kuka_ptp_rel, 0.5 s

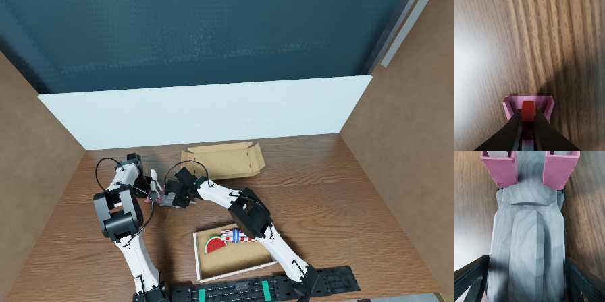R joints 47 145 117 -26 -19 -25, 386 235 38, 16 63 -76, 97 -23 1, 62. L joints 15 128 99 -57 -6 -61, 422 389 41, 5 13 -99, 97 -23 2, 10. Camera -45 9 872, 65 -4 -76, -8 -100 -2

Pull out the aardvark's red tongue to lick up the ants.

R: PTP_REL {A1 -0.23, A2 -1.69, A3 -2.65, A4 2.56, A5 -0.86, A6 0.42}
R: GRIP(20.6)
L: PTP_REL {A1 -0.93, A2 -0.68, A3 0.08, A4 -0.38, A5 -0.88, A6 0.06}
L: GRIP(0.0)
